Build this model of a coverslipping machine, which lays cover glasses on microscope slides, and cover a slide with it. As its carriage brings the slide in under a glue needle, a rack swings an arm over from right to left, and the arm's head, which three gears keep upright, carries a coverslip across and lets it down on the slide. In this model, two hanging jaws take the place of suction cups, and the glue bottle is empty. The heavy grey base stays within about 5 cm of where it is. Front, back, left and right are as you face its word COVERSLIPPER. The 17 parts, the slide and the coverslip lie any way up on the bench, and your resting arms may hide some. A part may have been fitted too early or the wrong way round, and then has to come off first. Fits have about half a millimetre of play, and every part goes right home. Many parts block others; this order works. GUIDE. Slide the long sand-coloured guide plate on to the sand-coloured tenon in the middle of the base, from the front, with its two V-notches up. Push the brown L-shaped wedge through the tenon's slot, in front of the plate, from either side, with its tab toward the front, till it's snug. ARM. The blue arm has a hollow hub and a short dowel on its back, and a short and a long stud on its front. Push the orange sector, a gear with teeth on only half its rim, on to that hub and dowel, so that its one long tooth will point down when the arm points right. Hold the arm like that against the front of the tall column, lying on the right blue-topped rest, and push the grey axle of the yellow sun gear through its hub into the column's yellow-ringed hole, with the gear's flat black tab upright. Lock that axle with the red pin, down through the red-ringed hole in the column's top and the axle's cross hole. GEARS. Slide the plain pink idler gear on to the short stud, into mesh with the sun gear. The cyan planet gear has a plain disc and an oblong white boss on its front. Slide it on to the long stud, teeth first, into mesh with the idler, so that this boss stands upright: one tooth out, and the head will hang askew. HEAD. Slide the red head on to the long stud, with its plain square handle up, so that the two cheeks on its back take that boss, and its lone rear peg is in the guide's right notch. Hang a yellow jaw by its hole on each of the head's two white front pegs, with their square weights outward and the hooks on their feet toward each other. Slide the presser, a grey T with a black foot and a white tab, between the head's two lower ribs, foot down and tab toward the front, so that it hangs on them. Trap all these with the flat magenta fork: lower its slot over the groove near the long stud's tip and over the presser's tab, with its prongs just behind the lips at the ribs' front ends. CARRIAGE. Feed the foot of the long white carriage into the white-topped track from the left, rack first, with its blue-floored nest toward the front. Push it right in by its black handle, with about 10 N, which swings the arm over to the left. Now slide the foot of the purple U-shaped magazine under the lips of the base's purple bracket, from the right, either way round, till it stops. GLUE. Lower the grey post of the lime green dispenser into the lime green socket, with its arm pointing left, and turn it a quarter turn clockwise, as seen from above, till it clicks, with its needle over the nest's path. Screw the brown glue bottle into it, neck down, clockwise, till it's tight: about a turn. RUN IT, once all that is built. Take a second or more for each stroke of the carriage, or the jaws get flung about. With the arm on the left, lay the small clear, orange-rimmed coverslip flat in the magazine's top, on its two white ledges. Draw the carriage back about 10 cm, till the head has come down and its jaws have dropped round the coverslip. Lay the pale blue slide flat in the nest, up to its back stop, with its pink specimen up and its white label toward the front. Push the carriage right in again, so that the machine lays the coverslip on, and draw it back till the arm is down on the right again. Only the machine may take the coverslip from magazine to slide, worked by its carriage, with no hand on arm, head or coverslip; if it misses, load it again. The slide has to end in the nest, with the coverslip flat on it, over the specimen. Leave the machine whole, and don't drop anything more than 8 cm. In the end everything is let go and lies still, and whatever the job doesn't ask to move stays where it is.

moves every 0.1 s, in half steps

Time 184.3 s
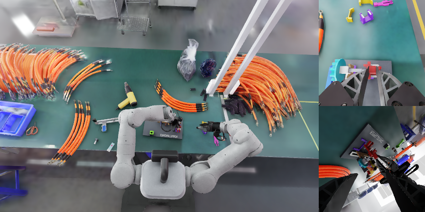C561 R579800371420554526444446438059e613702310 L547818378550586497493500400016e464709346

L500500506
L500502506
L500502506
L498502506
L498500504
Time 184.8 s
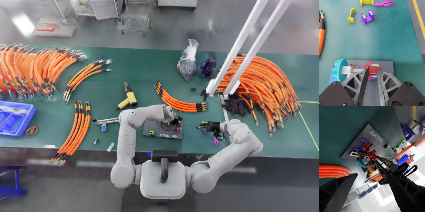C561 R579800371420554526444446438059e613702310 L547818379550586496493500400016e464710346

hold
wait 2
L501502508
L501500516
L501502512
L501502512
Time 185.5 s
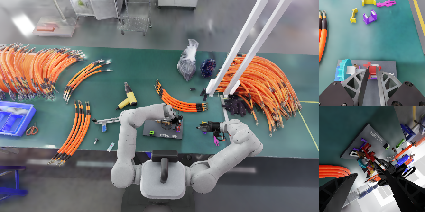C561 R579800371420554526444446438059e613702310 L547818381550586497493500400016e465711346

L501502516
L499500512
L501502512
L501502514
L501502512
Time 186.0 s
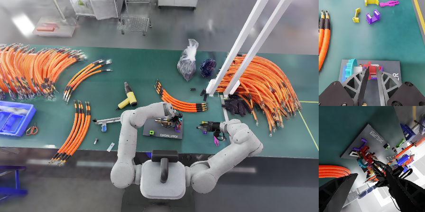C561 R579800371420554526444446438059e613702310 L547818385550586497493500400016e466712347

L501502508
L501500510
L501500510
L501500510
L501500508
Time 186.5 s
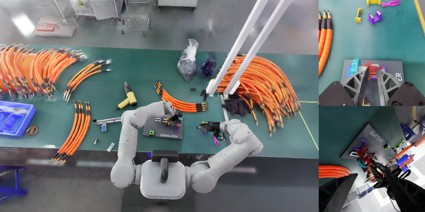C561 R579800371420554526444446438059e613702310 L547818387550586496493500400016e467713347

L501500508
L500500506
L500500504
L498500504
L498500504
L500500504
L500500504
L498500504
L498500504
L500500502500500500515
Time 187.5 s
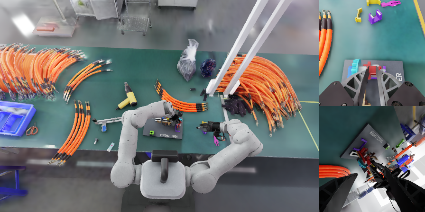C561 R579800371420554526444446438059e613702310 L547818388550586496493500400017e467714347

L500500500500500500515
L500500498500500500511
L500500494
L492486495
L484472497
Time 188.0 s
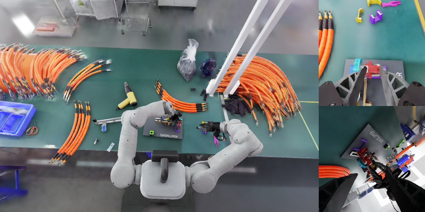C561 R579800371420554526444446438059e613702310 L546817388550586497493500400029e466713347

L480464499
L480464499
L486464497498500500511
L492466497498500500511
L494466496498500500515
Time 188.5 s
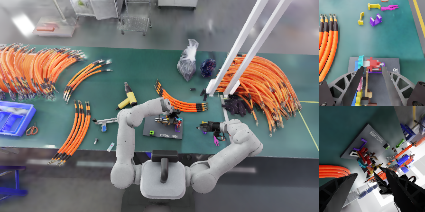C561 R579800371420554526444446438059e613702310 L543808388550586497493500400041e462706345

L494466496498500500510
L494466496500500500515
L494466496500500500511
L498480496498500500506
L500492496
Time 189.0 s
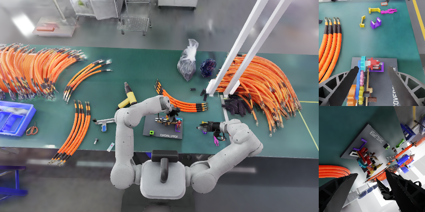C561 R579800371420554526444446438059e613702310 L541802389550586497493501400059e460702344

L500498494
L502500494
L502500496
L502500494
L500500496
hold
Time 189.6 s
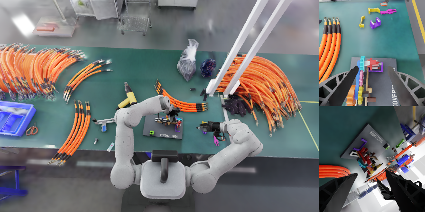C561 R579800371420554526444446438059e613702310 L541802388550586496493500400059e460701343

hold
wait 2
L480494495506506504500e495482492
L429482487515520515500e488440473
L387468484522526523500e483412453
L399466489517520519500e483424455
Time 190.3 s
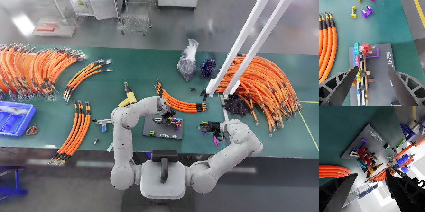C561 R579800371420554526444446438059e613702310 L527799384541591498479507403059e459692339

L452478499509508509500e490462477
L488492503
hold
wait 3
R500504500500498496500e498500502
R502516496497492490500e493500511
